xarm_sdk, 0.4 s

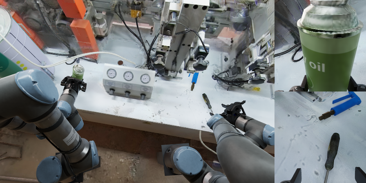R 253 -560 81, 59 24 -77, 48 -87 11, 87. L 507 266 88, 83 2 -56, -22 -90 -37, 64. Camera 39 -81 994, 37 -2 -93, -7 -100 0
right.set_servo_cartesian([253.3, -560.0, 81.4, 172.0, -38.9, 34.2])
right.set_gripper_position(843)
left.set_servo_cartesian([507.2, 265.9, 88.3, -147.1, -47.8, -39.6])
left.set_gripper_position(623)

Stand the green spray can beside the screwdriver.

right.set_servo_cartesian([265.5, -525.2, 153.0, 176.8, -40.4, 45.5])
right.set_gripper_position(847)
left.set_servo_cartesian([507.0, 265.8, 88.4, -146.9, -47.9, -39.6])
left.set_gripper_position(233)
